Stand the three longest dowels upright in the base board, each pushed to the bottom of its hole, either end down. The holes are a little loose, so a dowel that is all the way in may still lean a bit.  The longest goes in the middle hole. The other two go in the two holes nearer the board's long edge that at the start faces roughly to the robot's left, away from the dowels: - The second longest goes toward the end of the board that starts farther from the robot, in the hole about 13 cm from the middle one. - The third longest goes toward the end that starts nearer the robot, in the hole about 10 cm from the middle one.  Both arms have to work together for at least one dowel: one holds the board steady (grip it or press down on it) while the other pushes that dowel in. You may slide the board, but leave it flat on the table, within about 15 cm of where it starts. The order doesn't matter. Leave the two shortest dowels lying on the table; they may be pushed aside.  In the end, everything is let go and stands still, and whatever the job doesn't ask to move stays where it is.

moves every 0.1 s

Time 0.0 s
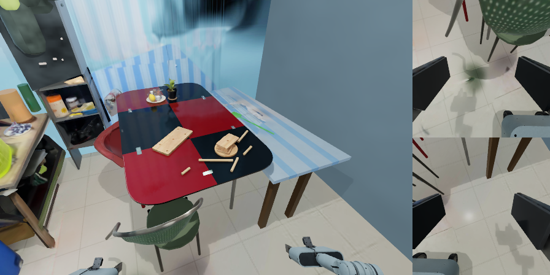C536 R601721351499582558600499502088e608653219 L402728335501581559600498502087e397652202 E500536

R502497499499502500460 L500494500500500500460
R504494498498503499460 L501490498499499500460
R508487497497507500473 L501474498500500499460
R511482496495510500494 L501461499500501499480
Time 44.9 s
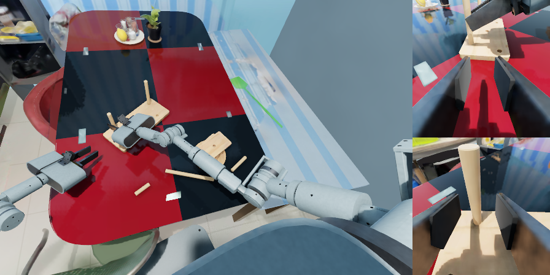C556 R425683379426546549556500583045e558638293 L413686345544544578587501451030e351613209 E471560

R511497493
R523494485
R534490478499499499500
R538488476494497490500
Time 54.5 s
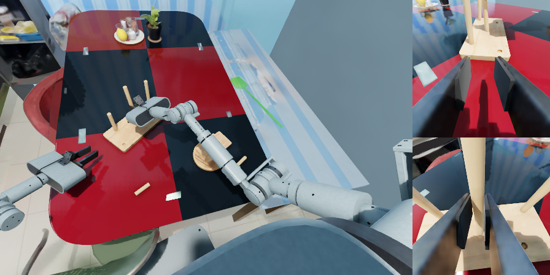C556 R443673394439558554566501575014e558637295 L413686345544544578587501451030e351613209 E471560

R500506499501500501490
R502504498503500504490
R505503496504499505490
R507504494504500505490
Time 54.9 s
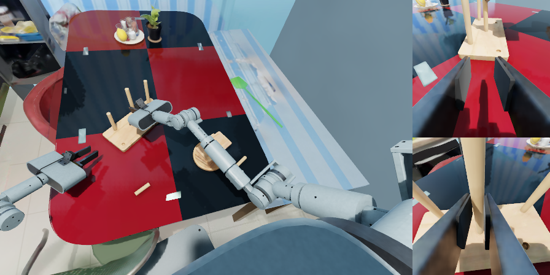C556 R444674393435551556566501575014e562640293 L413686345544544578587501451030e351613209 E471560

R507504494505500505490
R506505495504500504490
R505506496502500503490
R502504498
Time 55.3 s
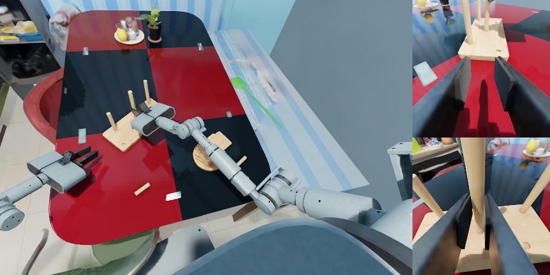C556 R445674392432544559566501575014e567642290 L413686345544544578587501451030e351613209 E471560

R501503499
R501503499
R501502499
R501502499
R501503499
R500503500
R500502500
R501502499
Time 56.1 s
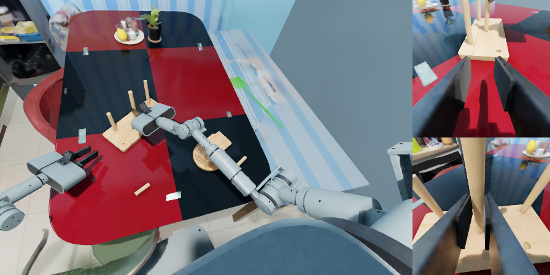C556 R445674392432544559566501575014e567642290 L413686345544544578587501451030e351613209 E471560

R501502499
R501501499500500499531
R501501499500500499531
R500500499499500500522
R500498500
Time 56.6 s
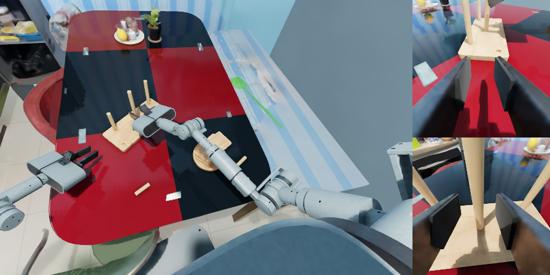C556 R446676391433546558566500575045e567642289 L413686345544544578587501451030e351613209 E471560

R503497497
R507498494
R516496486
R524493480
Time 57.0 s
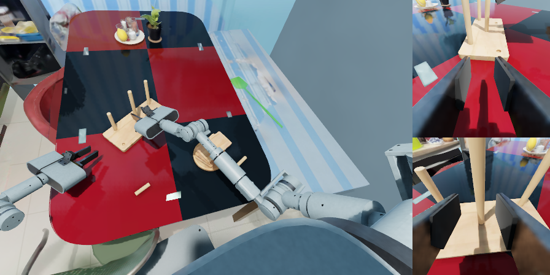C556 R451674387433546558566501575045e571644285 L413686345544544578587501451030e351613209 E471560

R530490475
R533486473
R533484472
R533482472
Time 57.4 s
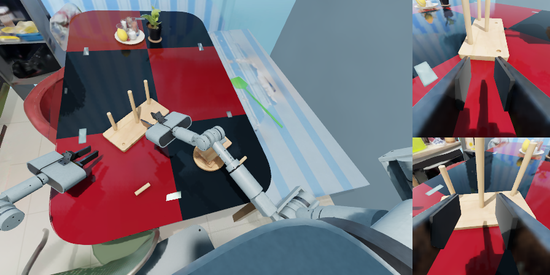C556 R462668377433546558566501575045e581647275 L413686345544544578587501451030e351613209 E471560

R527485478
R522488482
R514492489
R509496493
